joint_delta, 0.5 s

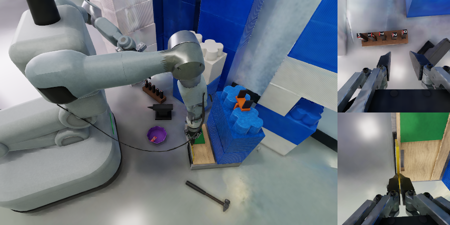R joints 34 77 -132 80 85 -33 -18, 440 -263 146, -6 -23 -97, 96 -28 0, 4. L joints 27 -24 40 -131 -121 0 -80, 341 247 275, 34 14 -93, 38 -93 0, 33. Camera 160 -642 1022, 21 58 -79, 94 -35 0

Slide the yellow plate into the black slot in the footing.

R451564485443534458506496 L500500500500500500500501
